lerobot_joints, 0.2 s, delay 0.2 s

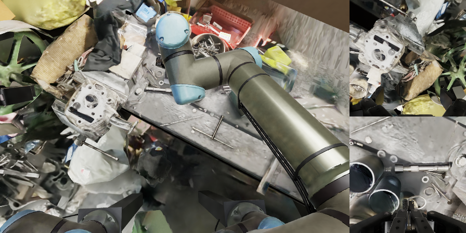R joints 104 -75 103 -131 -97 23, 569 -23 157, 25 -5 -97, 16 99 -1, 3. L joints 73 -127 111 -103 -82 -16, 372 336 426, 49 0 -87, -2 100 -1, 87. Camera 194 15 815, 28 -4 -96, -4 -100 3
{"right_j1.pos": 104.4, "right_j2.pos": -75.4, "right_j3.pos": 102.6, "right_j4.pos": -131.3, "right_j5.pos": -96.8, "right_j6.pos": 23.3, "right_grip.pos": 4, "left_j1.pos": 72.6, "left_j2.pos": -126.9, "left_j3.pos": 110.9, "left_j4.pos": -103.0, "left_j5.pos": -82.1, "left_j6.pos": -16.0, "left_grip.pos": 99}

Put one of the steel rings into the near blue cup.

{"right_j1.pos": 94.3, "right_j2.pos": -80.2, "right_j3.pos": 102.6, "right_j4.pos": -116.3, "right_j5.pos": -90.4, "right_j6.pos": -9.4, "right_grip.pos": 0, "left_j1.pos": 72.6, "left_j2.pos": -126.9, "left_j3.pos": 110.9, "left_j4.pos": -103.0, "left_j5.pos": -82.1, "left_j6.pos": -16.0, "left_grip.pos": 100}
